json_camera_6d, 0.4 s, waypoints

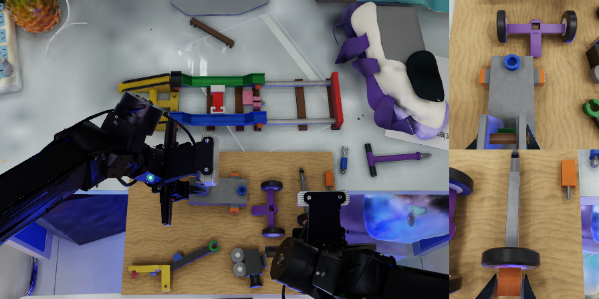R 146 135 819, -3 -28 96, 100 -3 2, 14. L -39 56 810, 66 29 69, -2 93 -37, 22. Camera 855, 1 -37 -93
{"right": {"position": [0.146, 0.135, 0.819], "rotation": [-0.024, -0.959, -0.283, 0.999, -0.032, 0.024], "gripper": 0.014}, "left": {"position": [-0.039, 0.056, 0.810], "rotation": [0.748, -0.237, -0.621, -0.016, 0.928, -0.373], "gripper": 0.022}}

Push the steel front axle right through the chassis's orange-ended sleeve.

{"right": {"position": [0.134, 0.091, 0.799], "rotation": [-0.194, -0.918, -0.347, 0.975, -0.220, 0.037], "gripper": 0.000}, "left": {"position": [-0.051, 0.037, 0.773], "rotation": [0.748, -0.042, -0.663, -0.162, 0.957, -0.243], "gripper": 0.000}}
